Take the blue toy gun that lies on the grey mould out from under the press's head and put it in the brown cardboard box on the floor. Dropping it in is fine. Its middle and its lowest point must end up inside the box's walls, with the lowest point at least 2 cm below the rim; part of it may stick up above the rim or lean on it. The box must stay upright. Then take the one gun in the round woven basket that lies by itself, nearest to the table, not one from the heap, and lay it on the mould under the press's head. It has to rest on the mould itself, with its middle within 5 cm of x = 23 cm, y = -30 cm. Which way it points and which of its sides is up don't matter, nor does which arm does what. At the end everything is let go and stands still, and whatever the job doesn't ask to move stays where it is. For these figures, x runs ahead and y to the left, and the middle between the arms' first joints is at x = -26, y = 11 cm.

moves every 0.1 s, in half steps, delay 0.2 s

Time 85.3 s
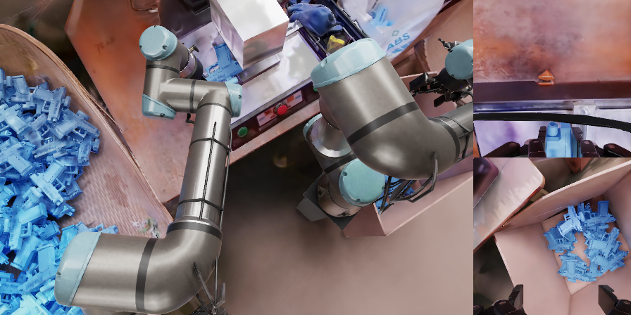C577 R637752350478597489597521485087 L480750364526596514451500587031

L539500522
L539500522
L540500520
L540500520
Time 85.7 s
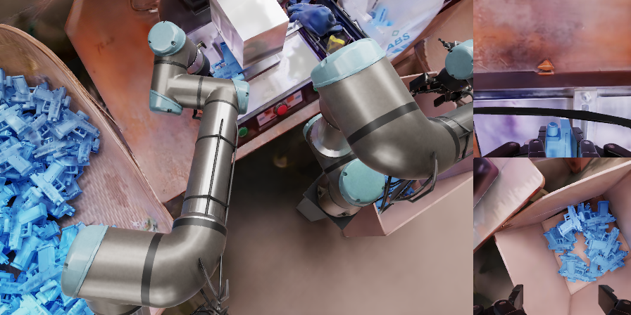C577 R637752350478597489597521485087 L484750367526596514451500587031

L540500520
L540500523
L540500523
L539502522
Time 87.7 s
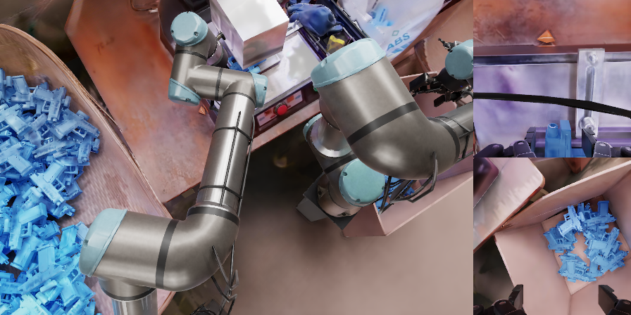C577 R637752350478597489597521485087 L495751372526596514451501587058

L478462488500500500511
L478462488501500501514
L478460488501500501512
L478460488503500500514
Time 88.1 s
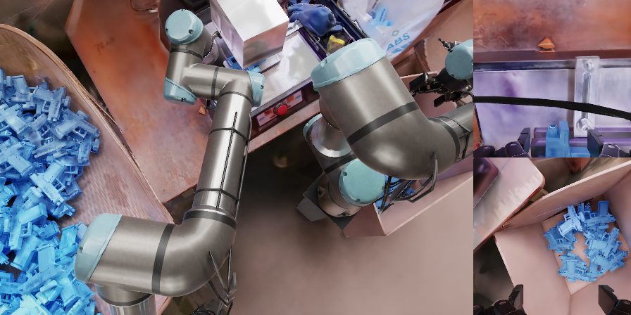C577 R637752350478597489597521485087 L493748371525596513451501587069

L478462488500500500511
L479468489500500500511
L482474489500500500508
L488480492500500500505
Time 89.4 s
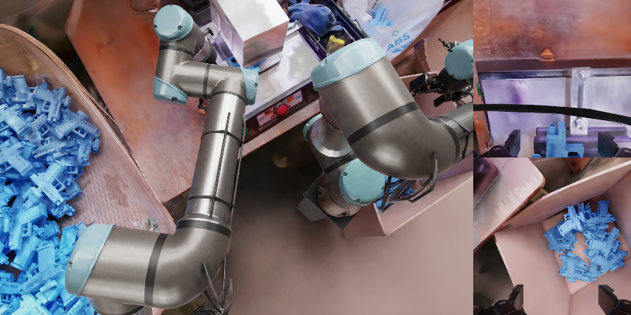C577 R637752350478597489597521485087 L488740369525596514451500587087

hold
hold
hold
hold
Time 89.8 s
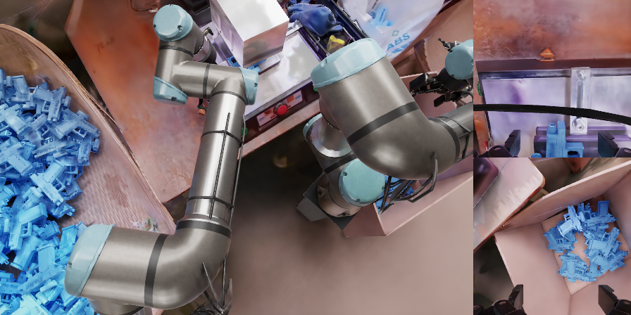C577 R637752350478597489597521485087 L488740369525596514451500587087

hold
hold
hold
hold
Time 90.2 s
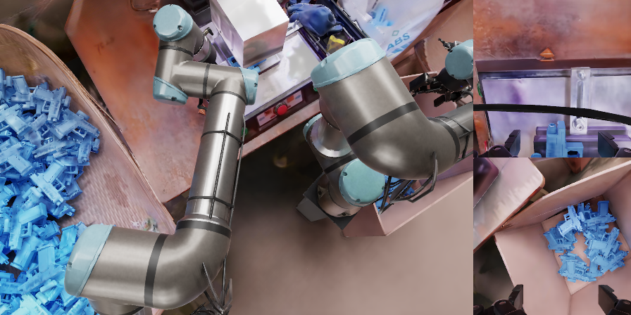C577 R637752350478597489597521485087 L488740369525596514451500587087

hold
hold
hold
hold
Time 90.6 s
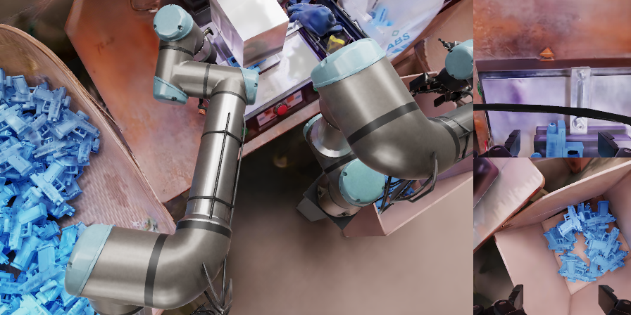C577 R637752350478597489597521485087 L488740369525596514451500587087

done
